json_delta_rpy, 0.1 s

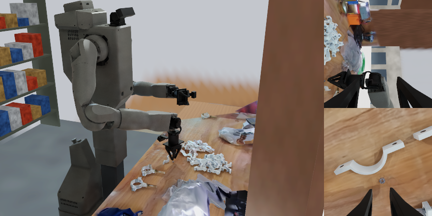R 500 -186 33, 1 -1 -100, 40 92 0, 22. L 484 141 257, 68 -73 0, -1 0 100, 49. Camera 971 -1650 883, -32 88 -34, 94 34 0

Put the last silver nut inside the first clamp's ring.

{"right": {"position": {"x": -1.2, "y": -0.6, "z": -2.8}, "grip": 0.25}, "left": {"grip": 0.56}}
